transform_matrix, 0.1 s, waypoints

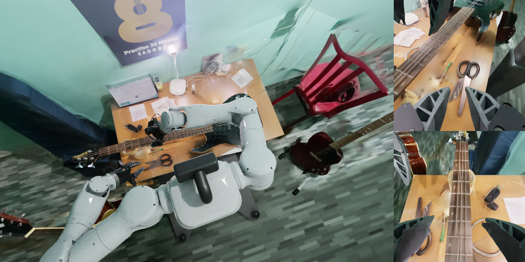R 323 175 158, 4 61 -79, 100 -6 0, 78. L 195 272 131, 25 -67 -70, -94 -35 0, 23. Camera 17 8 1245, 23 -7 -97, -31 -95 -1
right matrix: 0.048 0.998 0.042 0.323 0.786 -0.064 0.615 0.175 0.616 0.003 -0.788 0.158; gripper: 0.078
left matrix: 0.242 -0.938 0.246 0.195 -0.661 -0.345 -0.666 0.272 0.710 -0.001 -0.704 0.131; gripper: 0.023

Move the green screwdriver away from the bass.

right matrix: 0.056 0.997 0.046 0.325 0.792 -0.073 0.606 0.164 0.608 0.002 -0.794 0.163; gripper: 0.079
left matrix: 0.246 -0.937 0.247 0.195 -0.663 -0.349 -0.662 0.271 0.707 -0.001 -0.708 0.131
